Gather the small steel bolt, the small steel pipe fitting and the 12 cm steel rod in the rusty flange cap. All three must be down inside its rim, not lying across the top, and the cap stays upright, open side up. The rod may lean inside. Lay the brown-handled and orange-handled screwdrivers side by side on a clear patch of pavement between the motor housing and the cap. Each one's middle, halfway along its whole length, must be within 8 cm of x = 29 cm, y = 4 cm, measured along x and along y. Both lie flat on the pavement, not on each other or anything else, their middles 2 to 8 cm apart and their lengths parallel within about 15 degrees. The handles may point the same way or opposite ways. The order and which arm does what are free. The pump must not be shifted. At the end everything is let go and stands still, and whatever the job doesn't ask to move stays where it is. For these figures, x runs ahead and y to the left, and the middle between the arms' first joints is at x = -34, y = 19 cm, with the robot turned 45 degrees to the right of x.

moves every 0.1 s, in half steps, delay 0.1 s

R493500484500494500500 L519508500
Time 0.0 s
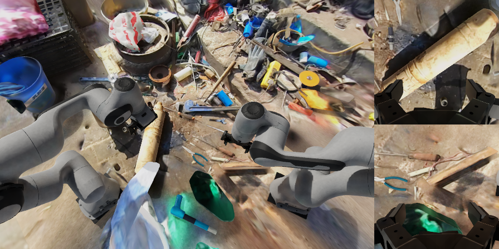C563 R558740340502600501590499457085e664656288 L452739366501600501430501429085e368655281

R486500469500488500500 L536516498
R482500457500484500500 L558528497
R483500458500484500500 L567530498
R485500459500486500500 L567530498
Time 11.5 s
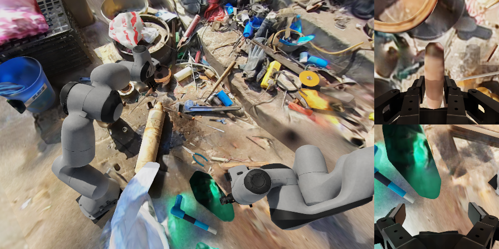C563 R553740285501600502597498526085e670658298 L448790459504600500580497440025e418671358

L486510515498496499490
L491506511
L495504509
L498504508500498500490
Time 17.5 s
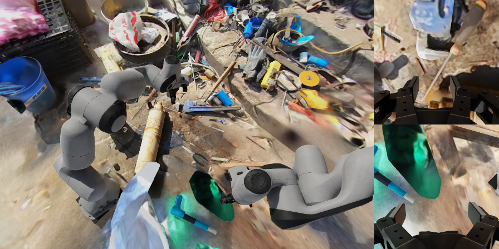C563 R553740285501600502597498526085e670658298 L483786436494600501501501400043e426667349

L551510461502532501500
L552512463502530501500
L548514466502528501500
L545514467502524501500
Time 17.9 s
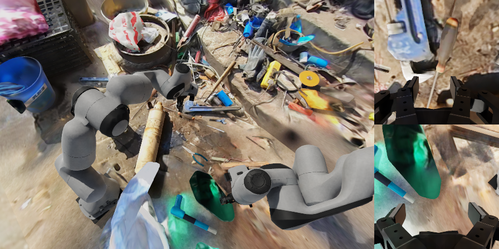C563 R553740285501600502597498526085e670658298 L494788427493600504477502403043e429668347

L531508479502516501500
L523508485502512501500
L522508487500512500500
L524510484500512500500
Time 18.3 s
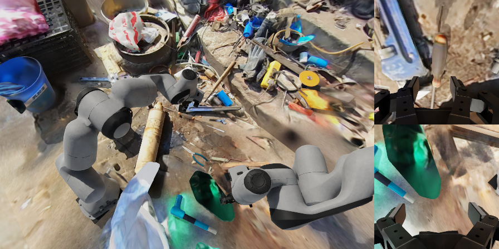C563 R553740285501600502597498526085e670658298 L501790422493600506465503406043e432669346

L515506490500508500500
L510504494
L510504494500504500500
L514506492500506500500
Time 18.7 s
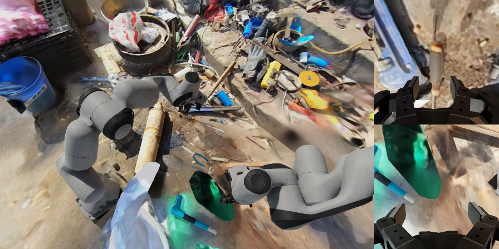C563 R553740285501600502597498526085e670658298 L504792420493600506460503408043e433669346

L510504494
L505504499
L505504499500502500500
L508508498500504500500
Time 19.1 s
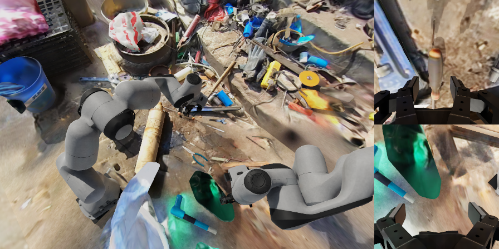C563 R553740285501600502597498526085e670658298 L505793418493600507458503409043e434670346

L508508498
L504504500
hold
hold
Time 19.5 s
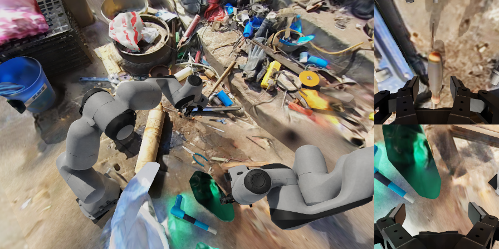C563 R553740285501600502597498526085e670658298 L507794418493600507457503410043e435671346

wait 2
L497522501
L496544500
L497538501
L499530502
L498520503
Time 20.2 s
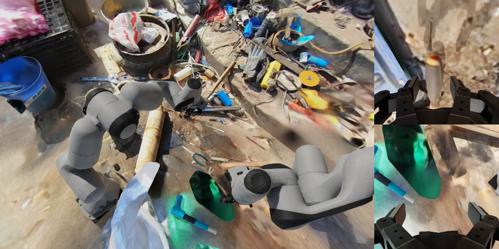C563 R553740285501600502597498526085e670658298 L506801418493600506457503410043e436674348

L496530502
L498526503
L500516504
L501512503
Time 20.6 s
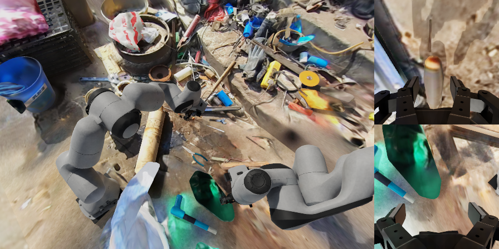C563 R553740285501600502597498526085e670658298 L505806418493600506457503410043e438676350

L499516502
L499512502
L501508503
L501508503
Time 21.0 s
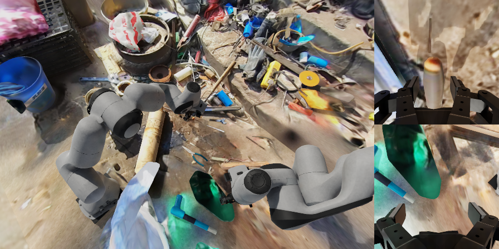C563 R553740285501600502597498526085e670658298 L505808418493600506457503410043e438677350

L501512503
L499512502
L499506502502500501460
L499502502502500501460
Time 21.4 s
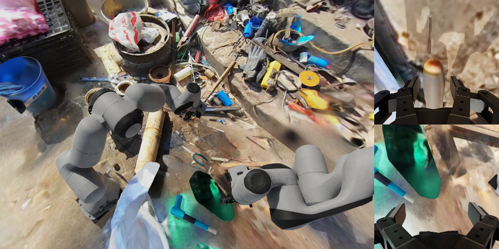C563 R553740285501600502597498526085e670658298 L505810419493600507457503410039e439678351

L502500501503500499461
L502500501501500498470
L500500500500500500470
L500500500500500500470
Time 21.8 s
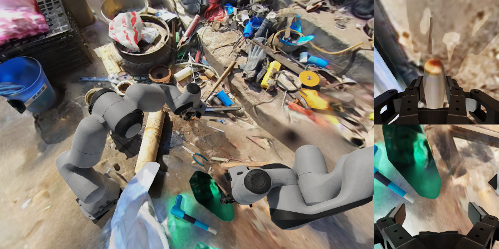C563 R553740285501600502597498526085e670658298 L505810419493600507457504410030e439678351

L500500500
L502486501
L503472502
L516458512
L528456519
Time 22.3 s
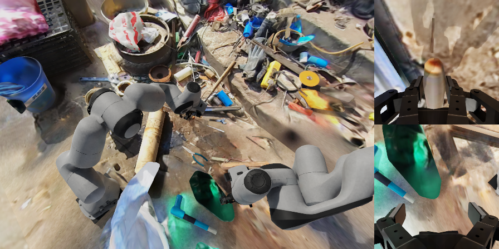C563 R553740285501600502597498526085e670658298 L506805420493599508457504410030e439677350

L538450534
L542444543
L534440553499498502490
L526446555
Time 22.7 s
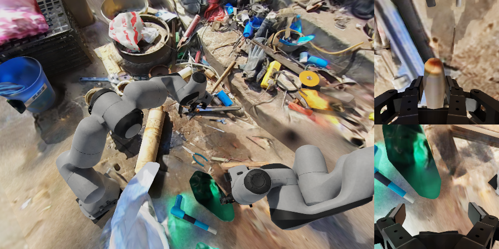C563 R553740285501600502597498526085e670658298 L514794428493599508457504410030e439678351

L511456553498488499490
L501458549498480499490
L486460547499478502490
L481462547499476502490
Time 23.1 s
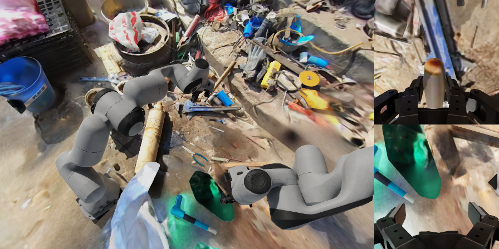C563 R553740285501600502597498526085e670658298 L514784439492599507469504405030e439681354

L471470548500472500490
L462476547500472500490
L453482540498472499490
L449484535498470499490
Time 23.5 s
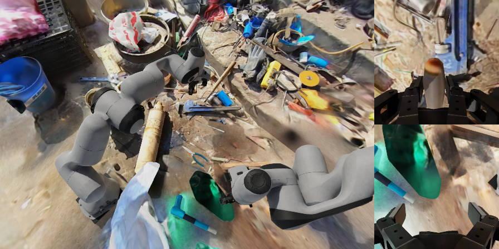C563 R553740285501600502597498526085e670658298 L506779449491599505490504401030e438682357

L442490531500468500490
L441490525500466500490
L439498517500466500490
L436500518500466500490
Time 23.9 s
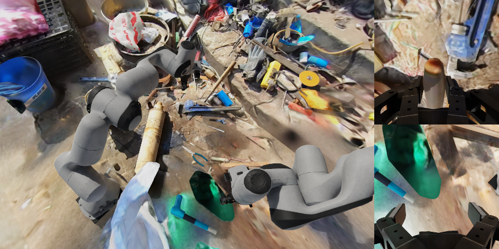C563 R553740285501600502597498526085e670658298 L493778455490599502515504401030e434681358

L437506516500466500490
L437508516500466500490
L438510514500468500490
L438510514501468498490
